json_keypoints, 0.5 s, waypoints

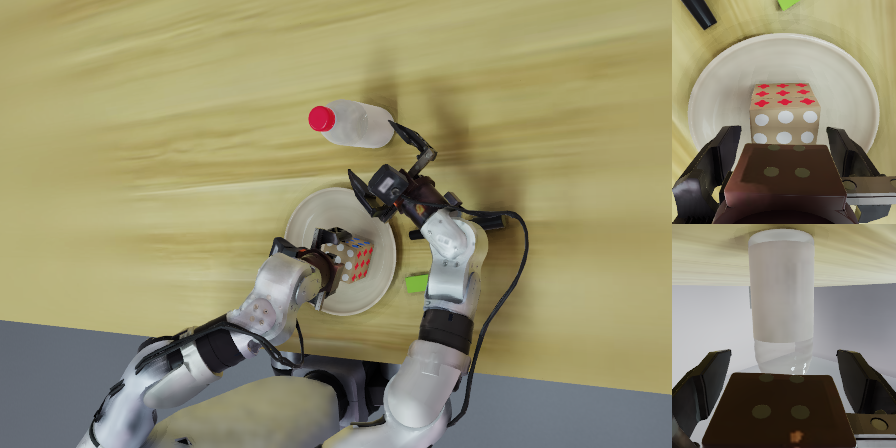R 396 -182 96, 71 69 -17, -69 72 2, 81. L 247 -99 59, 3 12 -99, -94 35 1, 73. Camera 345 -513 785, -5 50 -87, -6 -87 -49
{"right": {"points": [311.3, -264.8, 116.8, 431.3, -218.8, 95.4, 360.9, -145.9, 97.5]}, "left": {"points": [243.3, -113.3, 177.7, 203.3, -82.4, 59.2, 290.9, -114.8, 58.1]}}

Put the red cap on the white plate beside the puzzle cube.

{"right": {"points": [311.3, -263.4, 117.2, 431.5, -217.1, 96.2, 359.8, -143.8, 98.0]}, "left": {"points": [246.5, -110.6, 178.5, 208.1, -79.2, 59.4, 296.7, -111.3, 59.7]}}
